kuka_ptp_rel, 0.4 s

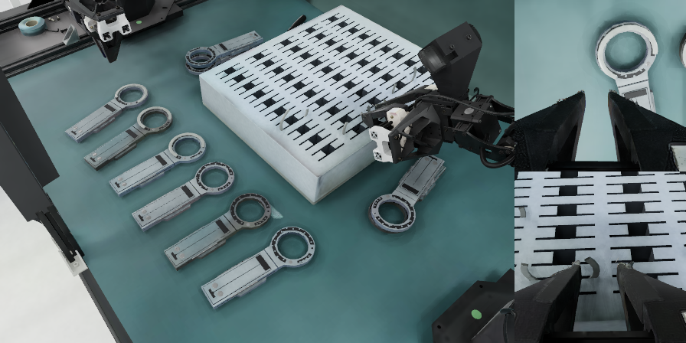R joints -36 1 63 -50 -43 22, 116 -122 77, 0 89 -46, 100 0 -1, 24. L joints -31 -16 49 3 53 -122, -119 252 82, 0 -7 -100, -3 -100 7, 15. Camera -301 -386 510, 39 51 -77, 79 -62 -1

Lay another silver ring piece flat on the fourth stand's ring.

R: PTP_REL {A1 0.00, A2 0.09, A3 -0.07, A4 -0.03, A5 -0.06, A6 -0.04}
R: GRIP(24.0)
L: GRIP(16.2)
